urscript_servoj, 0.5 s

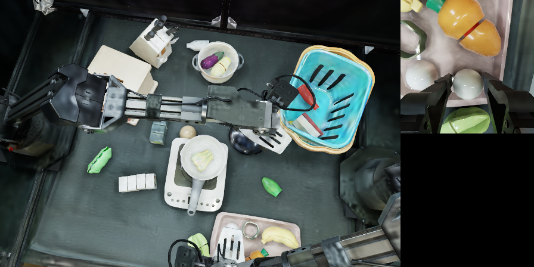R joints 31 26 4 0 61 33, -232 -97 19, 1 -2 -100, -100 1 -1, 36. L joints 5 50 -49 9 82 -57, 73 -115 79, 16 -11 -98, 50 86 -1, 45. Camera -116 -11 714, 26 4 -96, 15 -99 0
servoj([0.5466, 0.4462, 0.0678, -0.0006, 1.0566, 0.5738]) # right
rq_move(107) # right
servoj([0.0831, 0.8663, -0.8470, 0.1560, 1.4305, -0.9882]) # left
rq_move(67) # left

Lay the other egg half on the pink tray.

servoj([0.5468, 0.4388, 0.0725, 0.0059, 1.0525, 0.5714]) # right
rq_move(137) # right
servoj([0.0956, 0.8589, -0.8469, 0.1623, 1.4335, -0.9914]) # left
rq_move(71) # left
